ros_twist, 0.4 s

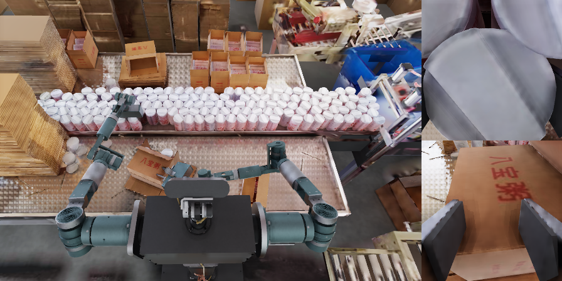R 364 202 165, 45 79 -41, 87 -50 0, 40. L 748 415 122, 25 0 -97, 0 -100 0, 62. Camera -179 -14 1314, 54 -3 -84, -2 -100 2

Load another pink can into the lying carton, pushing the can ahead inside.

right_twist: {linear: {x: -0.001, y: 0.002, z: 0.000}, angular: {x: 0.00, y: 0.00, z: 0.00}}
right_gripper: {position: 0.040}
left_twist: {linear: {x: -0.088, y: -0.051, z: 0.170}, angular: {x: -0.01, y: 0.04, z: -0.31}}
left_gripper: {position: 0.021}
